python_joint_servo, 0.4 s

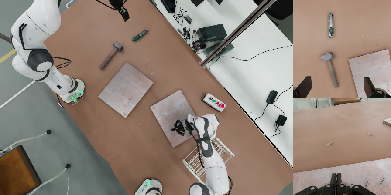R joints -17 54 41 -94 3 96 -138, 416 -253 66, -77 27 -57, 33 94 1, 5. L joints 4 3 -7 -80 -3 85 -1, 565 505 507, 2 -5 -100, -2 -100 5, 88. Camera 325 -31 1357, 7 9 -99, 78 -62 0
right.servo_j([-0.295, 0.946, 0.709, -1.646, 0.051, 1.670, -2.414])
right.gripper.move(0.005)
left.servo_j([0.072, 0.056, -0.125, -1.404, -0.053, 1.482, -0.011])
left.gripper.move(0.088)

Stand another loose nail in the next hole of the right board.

right.servo_j([-0.257, 1.017, 0.677, -1.547, 0.045, 1.610, -2.403])
right.gripper.move(0.000)
